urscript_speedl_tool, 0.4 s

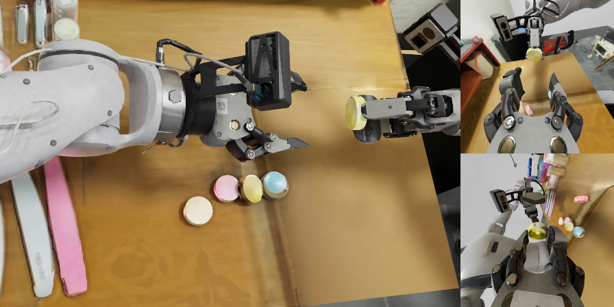R 318 538 257, -99 14 -8, 12 98 18, 38. L 235 543 245, 98 16 11, 9 14 -99, 52. Camera 704, 26 91 33, 96 -28 0

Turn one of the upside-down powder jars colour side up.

speedl(in_tool([-0.025, 0.057, -0.063, -0.68, -0.12, 0.00]), a=5) # right
rq_move(255) # right
speedl(in_tool([-0.047, 0.050, -0.060, 0.00, -0.67, -0.10]), a=5) # left
rq_move(143) # left
